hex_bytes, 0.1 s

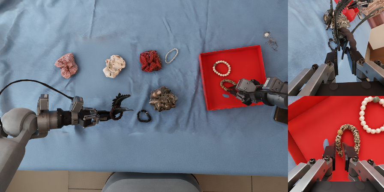R 311 817 68, -34 93 17, 44 -1 90, 14. L -151 752 -31, 90 44 4, 41 -78 -47, 16. Camera 855, -4 100 5, 100 4 0

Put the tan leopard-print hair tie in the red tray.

81A8078017FD8017F5D29800800800800800800FFF
